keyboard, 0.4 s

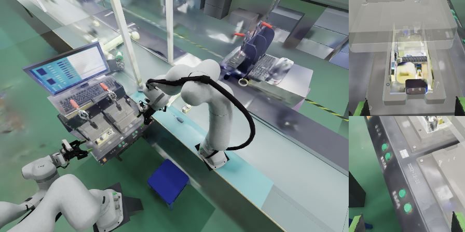R -271 941 538, -70 59 -40, -47 5 88, 87. L -617 979 367, 62 43 66, 73 -1 -68, 88. Camera 1035, 0 85 53, 100 0 0

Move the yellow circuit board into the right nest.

R> a11 f8 s10 k2 q7 j4 L> x1
